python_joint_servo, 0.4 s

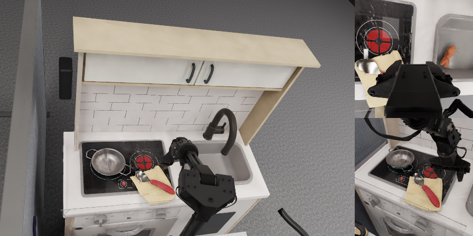R joints -12 3 36 -7 34 -14, 294 -72 67, 26 -13 -96, 9 -98 16, 46. Camera -206 243 885, 61 -32 -73, -19 -95 26
arm.servo_j([-0.205, 0.060, 0.626, -0.116, 0.587, -0.248])
arm.gripper.move(0.046)

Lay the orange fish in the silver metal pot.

arm.servo_j([-0.428, 0.127, 0.570, 0.012, 0.557, -0.398])
arm.gripper.move(0.048)
